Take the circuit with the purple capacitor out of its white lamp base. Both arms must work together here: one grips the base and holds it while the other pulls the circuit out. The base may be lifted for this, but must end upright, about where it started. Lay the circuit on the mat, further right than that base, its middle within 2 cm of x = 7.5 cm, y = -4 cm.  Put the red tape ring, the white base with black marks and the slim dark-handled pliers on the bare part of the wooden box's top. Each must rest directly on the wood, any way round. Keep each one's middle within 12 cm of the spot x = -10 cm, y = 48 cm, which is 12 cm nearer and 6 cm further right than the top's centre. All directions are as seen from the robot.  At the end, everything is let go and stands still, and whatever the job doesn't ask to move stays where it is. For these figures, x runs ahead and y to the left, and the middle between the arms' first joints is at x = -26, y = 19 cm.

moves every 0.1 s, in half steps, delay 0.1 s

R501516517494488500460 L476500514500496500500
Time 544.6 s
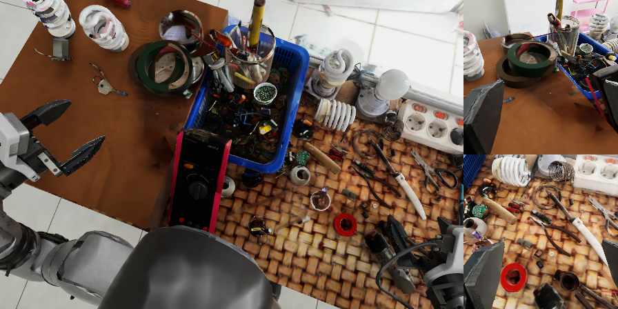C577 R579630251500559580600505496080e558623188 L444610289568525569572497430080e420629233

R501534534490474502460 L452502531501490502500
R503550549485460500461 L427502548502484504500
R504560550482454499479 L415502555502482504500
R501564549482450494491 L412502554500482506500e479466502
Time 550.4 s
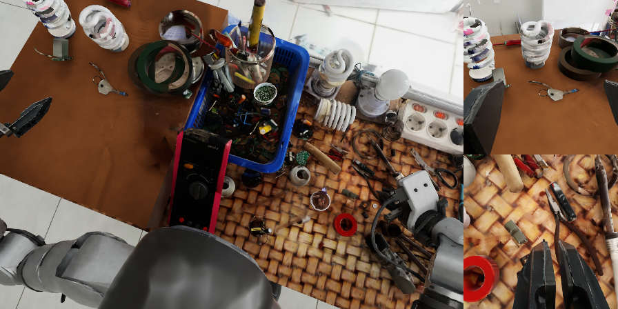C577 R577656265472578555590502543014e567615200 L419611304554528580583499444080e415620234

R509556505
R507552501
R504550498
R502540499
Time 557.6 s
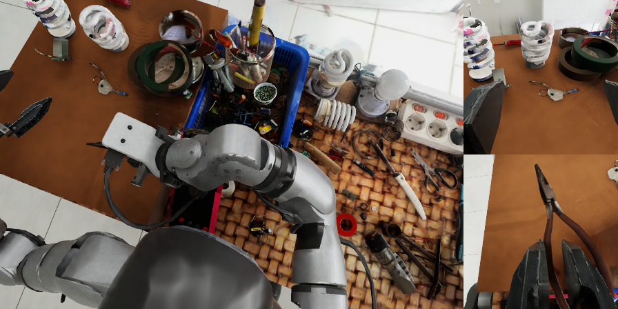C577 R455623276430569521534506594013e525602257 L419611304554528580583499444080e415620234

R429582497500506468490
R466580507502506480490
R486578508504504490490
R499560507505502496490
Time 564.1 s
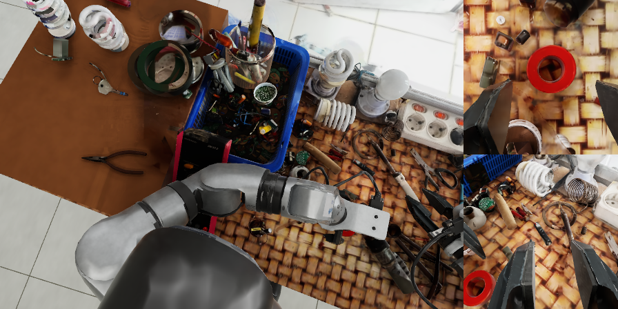C577 R585638262465548581592502538028e567608193 L560660248549585483469499405066e496617262

L519544499
L512532502
L505518502502498499472
L501510502500500500472
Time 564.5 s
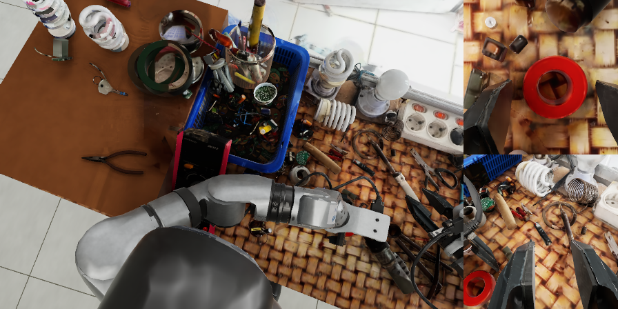C577 R585638262465548581592502538028e567608193 L563667247550585484470499405060e498617258

L498506501500500500484
L498504501501500502490
L498504501501500502490
L498506501501500502490
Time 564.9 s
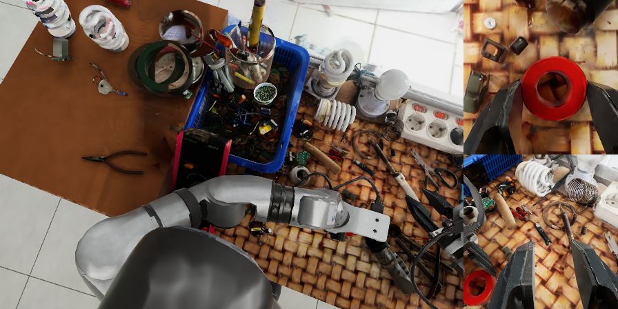C577 R585638262465548581592502538028e567608193 L563667247550585484470500405049e499617258

L496482500
L490458498
L488428492
L488412486
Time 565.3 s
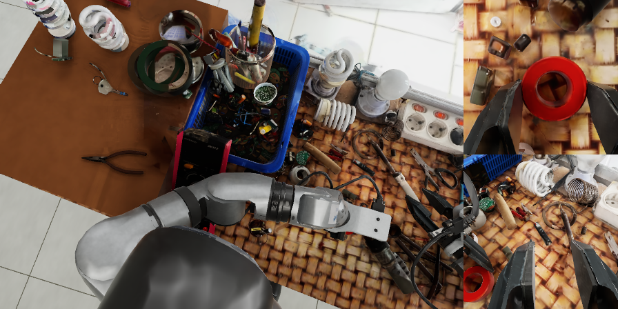C577 R585638262465548581592502538028e567608193 L562663248549586485470501405049e498616259

L491438489
L494472492
L498492496
L501494497
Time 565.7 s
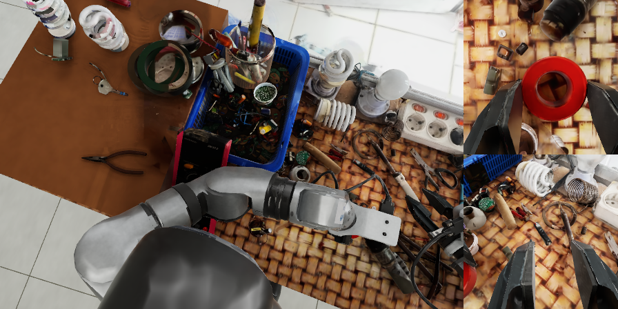C577 R585638262465548581592502538028e567608193 L561655247549586484469500405049e499613260

L501494497
L501494497
L501496497
hold
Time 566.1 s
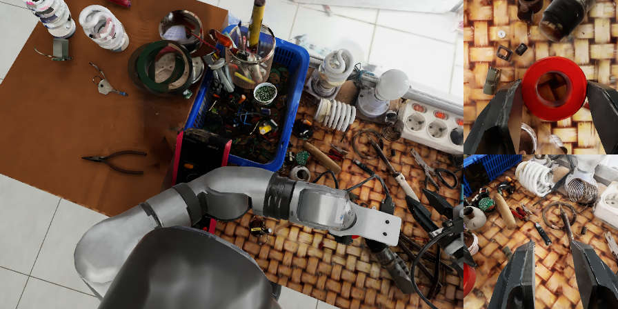C577 R585638262465548581592502538028e567608193 L561654246549586484470499405049e498613261

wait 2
L489486520498498496490
L476472540494496492490
L457450568491494484490
L445436577488496481490
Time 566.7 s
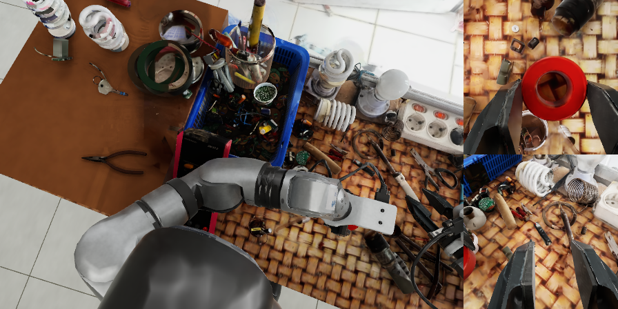C577 R585638262465548581592502538028e567608193 L558651252552584484472499404049e494614266

L434424581486496476490
L428422577483494475490
L415422568482488466490
L407420558481484460490e367516534
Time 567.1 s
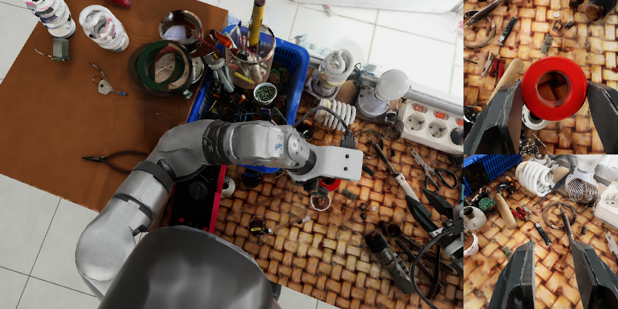C577 R585638262465548581592502538028e567608193 L545640270564575483480496402049e477615278

L397420549483482453490e352520514
L396414547483480449490
L397416543487478449490
L393414549491478452490
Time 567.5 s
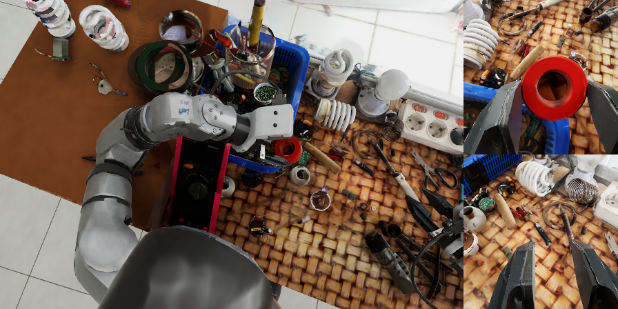C577 R585638262465548581592502538028e567608193 L525630282582556488493488401049e451618279

L385434552500472468490
L379452557508466482490
L373470553510462498490
L368480557514458507490
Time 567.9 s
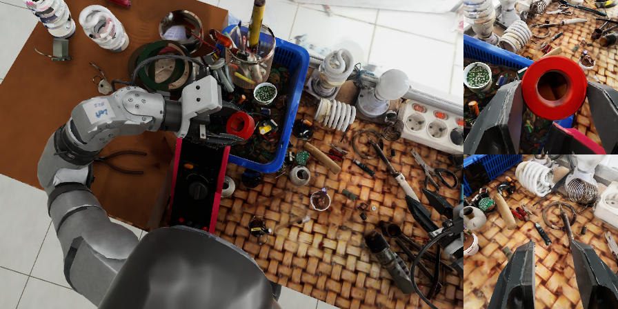C577 R585638262465548581592502538028e567608193 L502623291590544504511486402049e430618268

L363484557512458514490
L361488562513456516490
L356492549509454522490
L350500536504452526490
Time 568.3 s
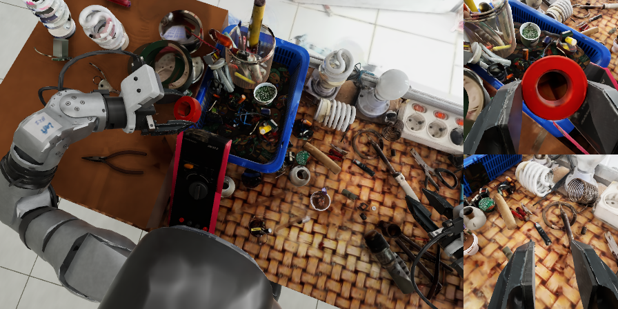C577 R585638262465548581592502538028e567608193 L479623298581552526535492407049e418614255

L353504511497452529490
L357508494493452529490
L359512483486454530490
L357514479484454530490
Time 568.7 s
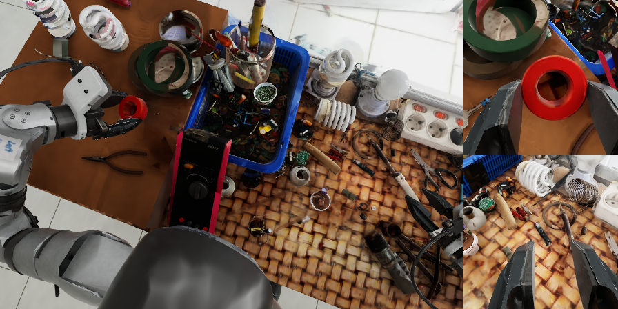C577 R585638262465548581592502538028e567608193 L454627298561567542560495420049e413612244

L356514477484454528490
L356514475481454527490
L379524481483462522490
L404534488488470518490
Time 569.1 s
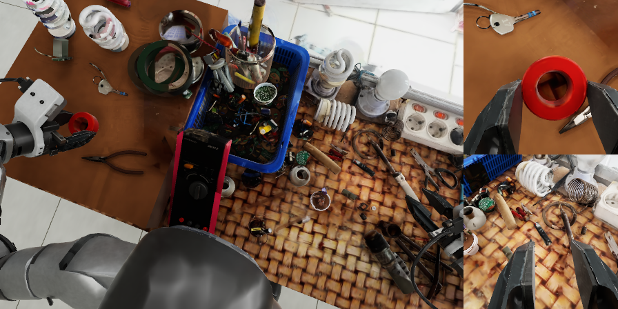C577 R585638262465548581592502538028e567608193 L431631293538581545579498438049e411607234

L441548494493482509490
L467560494494490507490e501508482
L481552497496496506490e501506487
L492538497
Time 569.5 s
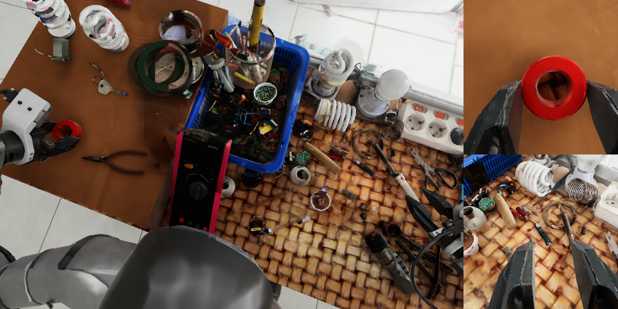C577 R585638262465548581592502538028e567608193 L422639292530584546585499447049e411608230

L490520498497498503518
L490510498497498503518
L490506496497498503512
L490504496
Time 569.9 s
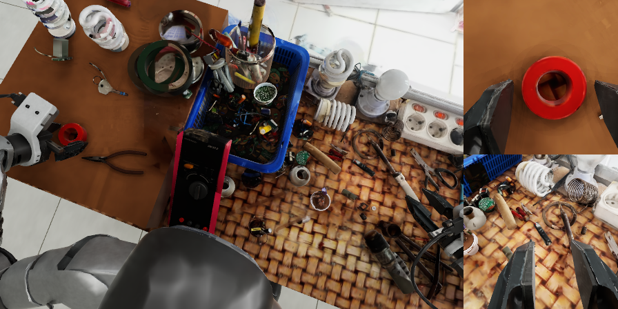C577 R585638262465548581592502538028e567608193 L422642292529584546584499446065e411608229

L490502496
L490502496
L490502498
L494500500
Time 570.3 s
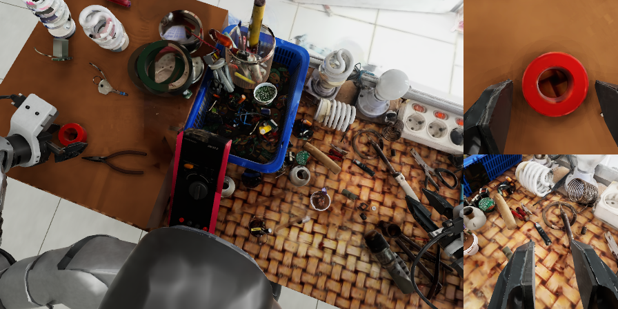C577 R585638262465548581592502538028e567608193 L421642291529585545585499447066e411608229

hold
hold
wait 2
L495470493
L491440484
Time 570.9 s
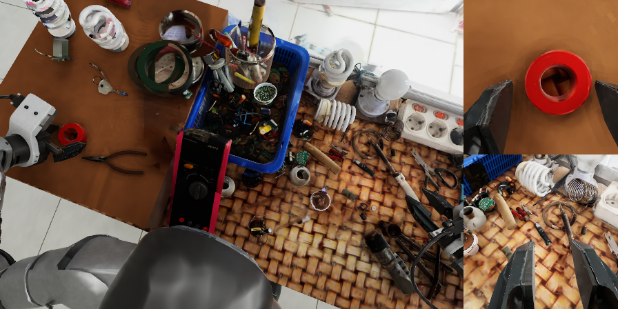C577 R585638262465548581592502538028e567608193 L421642291528585545585500447066e411607229

L521428487505508491490
L555428497513514484490
L602454510519526473494
L631476517519534466500
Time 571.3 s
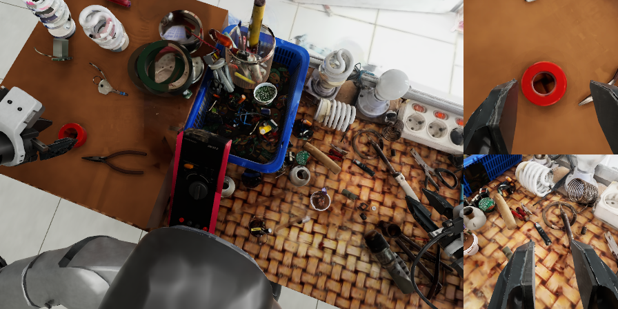C577 R585638262465548581592502538028e567608193 L426630290535581548582499442057e411605230

L647494519514538460500
L647506515505540461500
L646508509502542462500
L647508504498544464500
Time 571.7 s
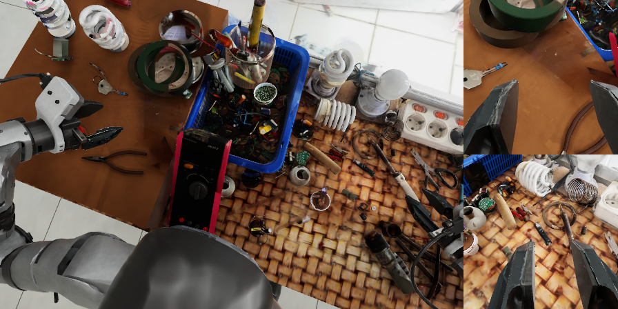C577 R585638262465548581592502538028e567608193 L450626296563562546565490425056e413614239

L649500488497550471500e519512561
L650494475498554479500e520498565
L641488465500552485500
L631484461503548486500
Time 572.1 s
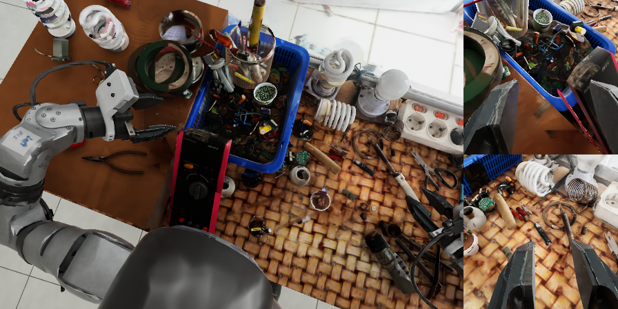C577 R585638262465548581592502538028e567608193 L476624296583549527539485409056e417617251

L617490458501544491500
L609490461501542491500
L606498458499540498500
L603508457499538503500
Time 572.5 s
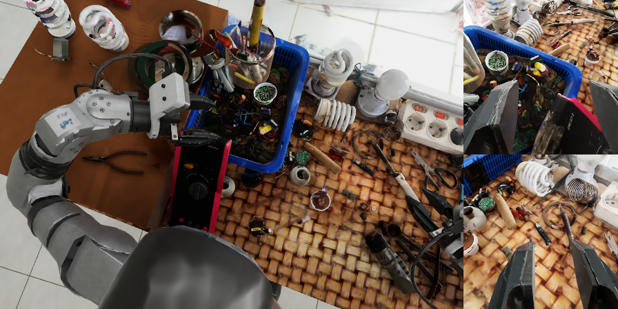C577 R585638262465548581592502538028e567608193 L497619290590542506512489401056e424615264

L603532444498538516500
L600550439501534528500
L600568433508534540500
L599578426512534545500
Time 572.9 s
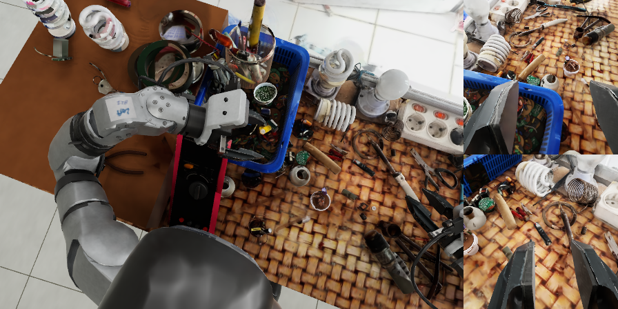C577 R585638262465548581592502538028e567608193 L517621281587547487490492401056e440615276

L595586430515534548500
L592586436519532546500
L575602452522528537500
L560616462520526526500
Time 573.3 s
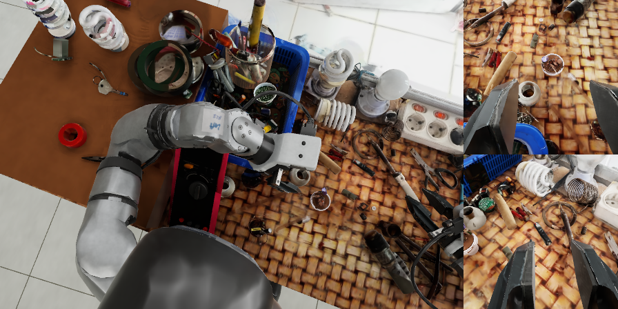C577 R585638262465548581592502538029e567608193 L535634268569568474470494405056e463614282

L540608477516522513500
L533592480513522505500
L518552490512514502500
L513516495508510499500
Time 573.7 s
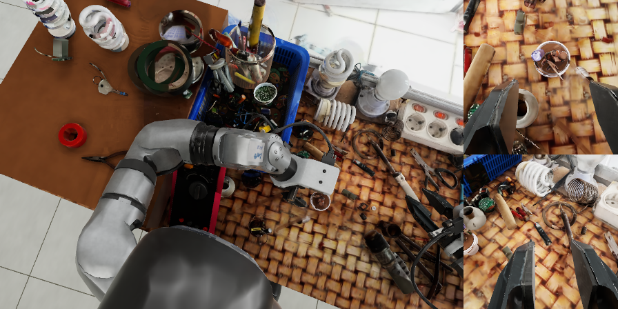C577 R585638262465548581592502538029e567608193 L541653264559576472461496408056e472617280

L507496495506506498500
L507492495504504498500
L506490493504504498500
L506490493504506498500
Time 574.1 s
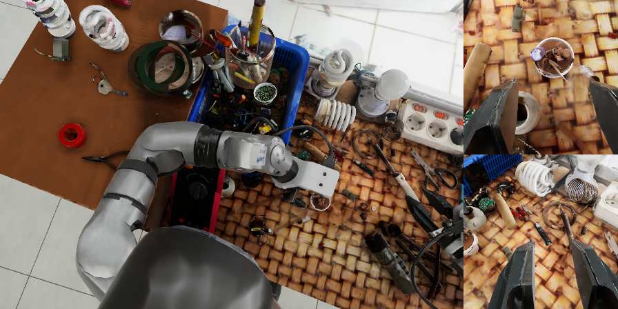C577 R585638262465548581592502538029e567608193 L542655263558576472460497409056e472618279

L504492494
L503496497
L501496497
hold
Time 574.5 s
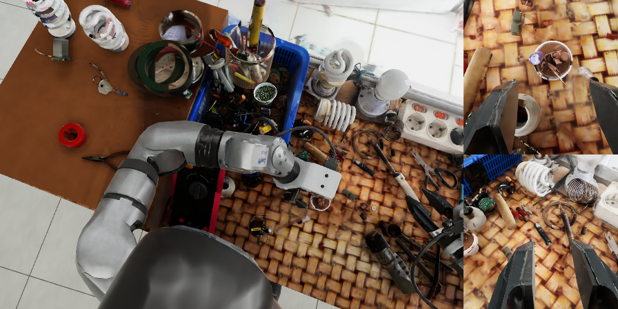C577 R585638262465548581592502538029e567608193 L542655263558576472458499409056e473617279

hold
hold
hold
L511516495
L520532492
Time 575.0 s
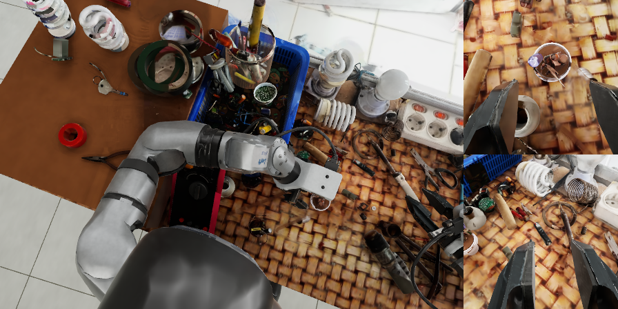C577 R585638262465548581592502538029e567608193 L543654263558576472457499410056e473617279

L527546491
L524550495500496500500
L520544496
L516536498
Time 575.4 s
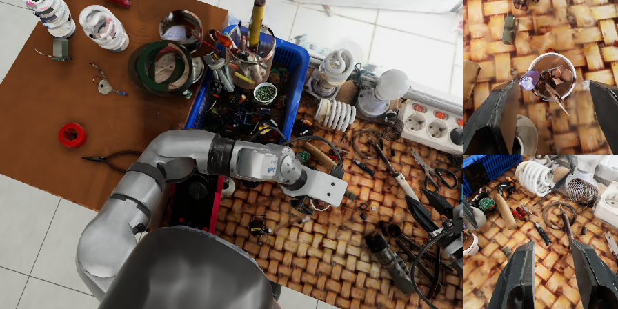C577 R585638262465548581592502538029e567608193 L547661260559576471457498410056e477620277

L509522501502498499473
L501512502502498499473
L498506501500500500485
L496506502501500502489
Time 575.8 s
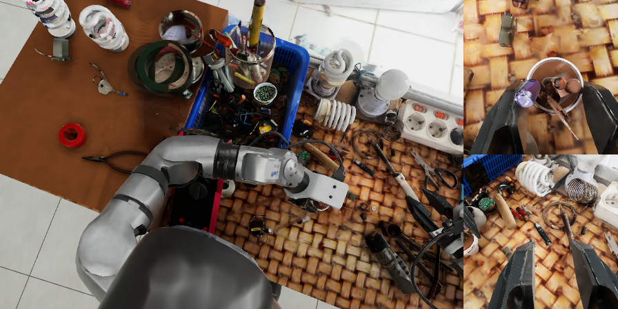C577 R585638262465548581592502538029e567608193 L549664259559575471457499410041e478622275

L498506501501500502489
L497506503501498502489
R472508496505496502486 L497506503
R445516493510492504486 L496506502
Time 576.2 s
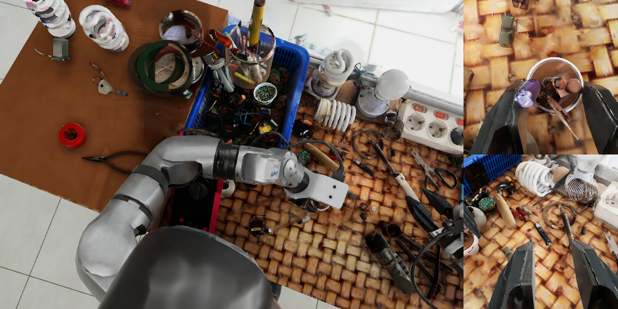C577 R585639262466548581592502538026e567608192 L549664260559575471457499410041e478622275

R412518491518486508493 L496506502
R396516494525484507500 L496506502
R388518492525484509500 L498504501
R387518493525482507500 L498504501
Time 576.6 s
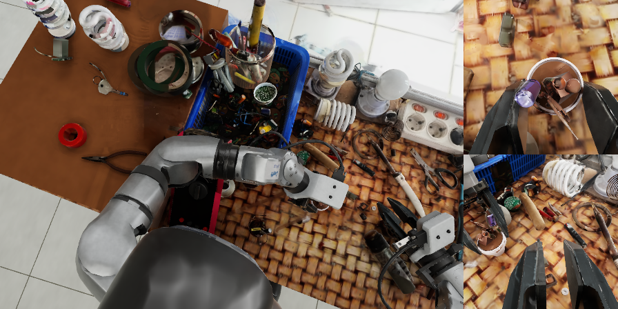C577 R570644259458539582590504544016e563612185 L549664260559575471457499410041e478622275

R401520491519484505500 L498504501
R411522489516486506500 L498504501
R445514493509490505500 L498504501
R470508495503494501500 L498504501
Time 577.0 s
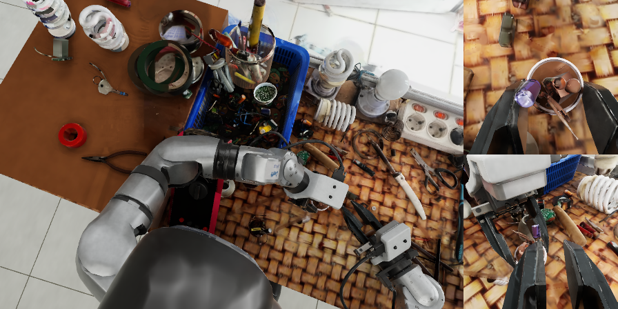C577 R555647257451528583586502551016e557617181 L549664260559575471457499410041e478622275

R486506497 L498504501
R488504498e493510499 L498504501
R490504498e493510499 L498504501
R493502499 L498504501
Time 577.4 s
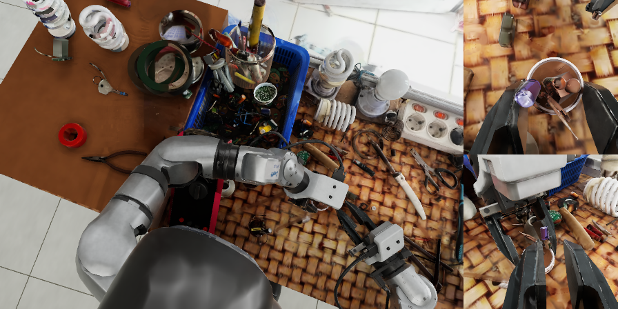C577 R553647257450527582586501552016e556618180 L549664260559575471457499410041e478622275

R495502498 L498504501
R495502498 L498504501
R497502499 L498504501
L498504501
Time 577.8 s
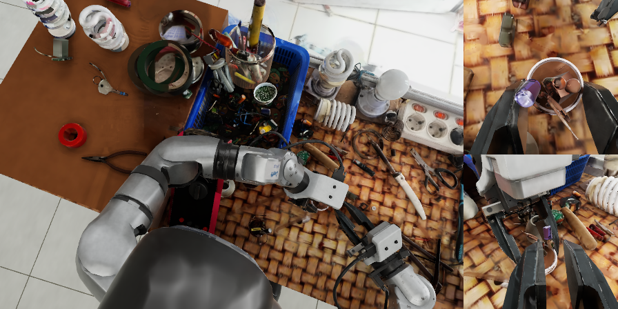C577 R553648257450528582585501552016e556619180 L549664260559575471457499410041e478622275

L498504501
L498504501
L498504501
R489508515503506501500 L498504501
R479516528504512500500 L498504501
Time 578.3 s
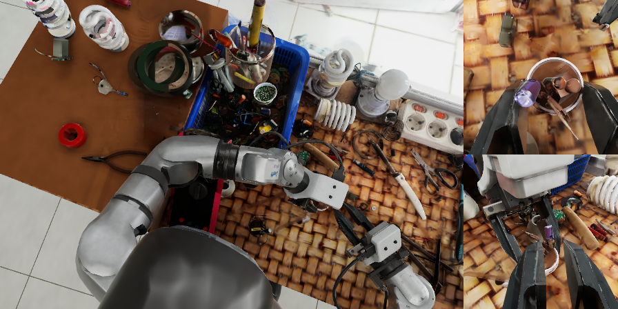C577 R552648257450527582586502552016e555619180 L549664260559575471457499410041e478622275

R471524536503510501500 L498504501
R473526533 L498504501
R478522526 L498504501
R484520518 L498504501
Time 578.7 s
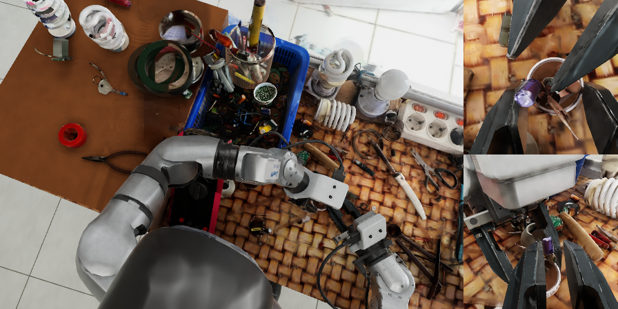C577 R549651263454525585588501547016e554624182 L549664260559575471457499410041e478622275

R490516508496502502484 L498504501
R493510503498500501484 L498504501
R496506502498500501492 L498504501
R496506500498500501492 L498504501
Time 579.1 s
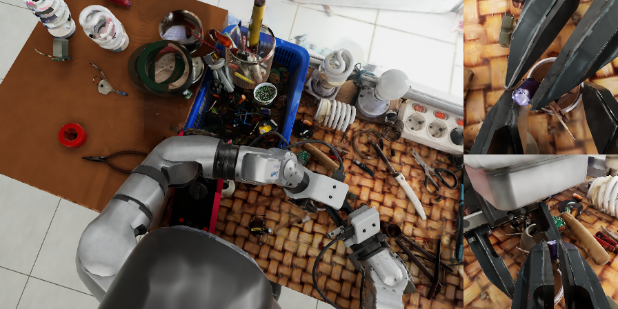C577 R548652265454525585588501547008e554625184 L549664260559575471457499410041e478622275

R496506500498500501492 L498504501
R496498500 L498504501
R496490500 L498504501
R496482500 L498504501
R497474499 L498504501
R498476501 L498504501
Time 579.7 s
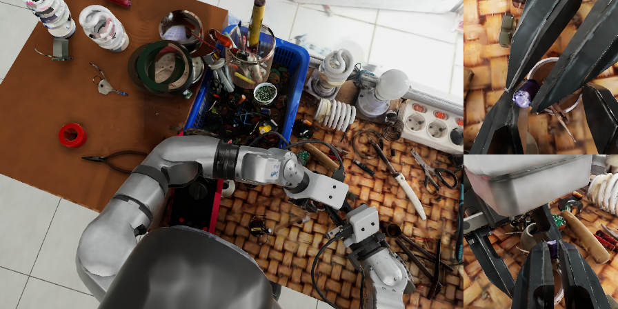C577 R548652265455528585589501546008e554624183 L549664259560575471457499410041e478622275

R499476503505498502492 L496504502
R500478504507500501492 L496504502
R502484504 L496504502
R501488502 L496502502
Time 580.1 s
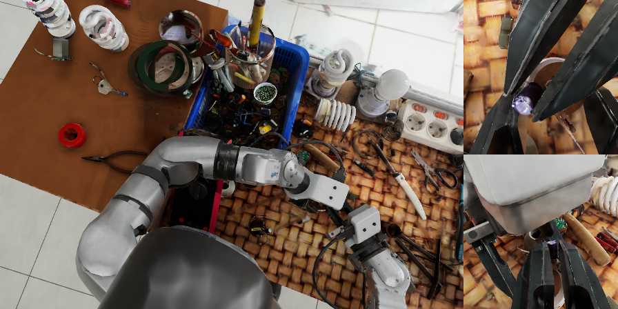C577 R547650265455528585588502547008e555623183 L549664259560575471457500410041e478622275

R501492502
R501494502
R501496502
R500496500
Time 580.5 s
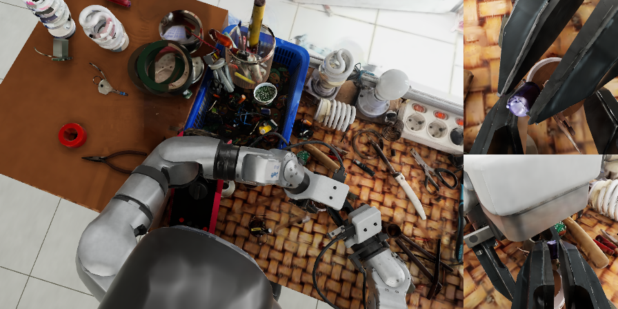C577 R547649265455527585589502546008e555623183 L549664259560575471457500410041e478622275

hold
hold
hold
hold
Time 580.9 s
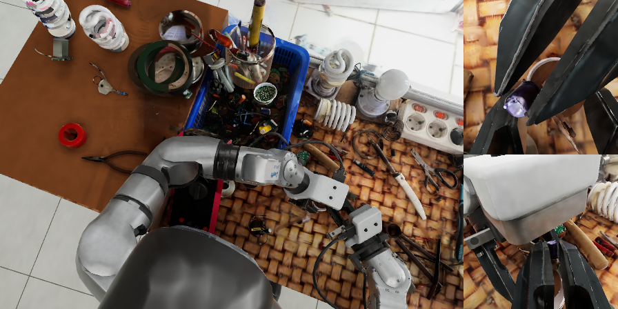C577 R547649265455526585588501547008e555623183 L549664259560575471457500410041e478622275

R526498494
R551496487
R573500509497504499492
R582502535497510499492
R584508561496514500492 L500502500500500500516
